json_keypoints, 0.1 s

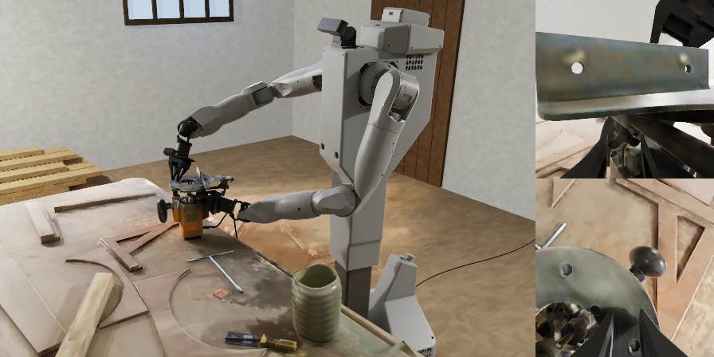R 683 -303 266, 37 36 -86, 71 -70 1, 21. L 613 -218 208, 83 -49 27, -51 -86 1, 26. Camera 1022 1690 990, -33 -88 -34, -94 35 0
{"right": {"points": [638.9, -346.6, 369.2, 668.5, -288.9, 266.2, 697.3, -317.5, 266.5]}, "left": {"points": [513.3, -159.8, 175.8, 601.5, -237.7, 208.8, 624.6, -198.4, 208.2]}}

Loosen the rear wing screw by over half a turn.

{"right": {"points": [636.6, -345.0, 363.3, 665.6, -288.8, 259.4, 694.3, -317.3, 259.9]}, "left": {"points": [521.5, -145.5, 178.9, 606.6, -225.8, 207.7, 619.2, -209.9, 207.6]}}
